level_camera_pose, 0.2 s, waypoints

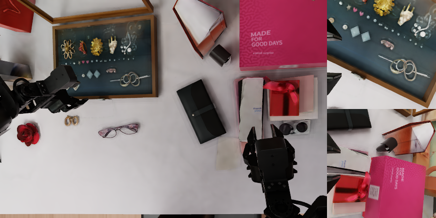R 40 701 -65, -11 76 64, 99 0 16, 33. L -486 788 35, 19 98 11, 47 0 -88, 50. Camera 876, -27 96 -2, 96 27 0
R510675234489576564599500516033 L379697259519598511547500412050

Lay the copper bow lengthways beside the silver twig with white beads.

R510675234489576564599500516032 L370698248521598504521500402051
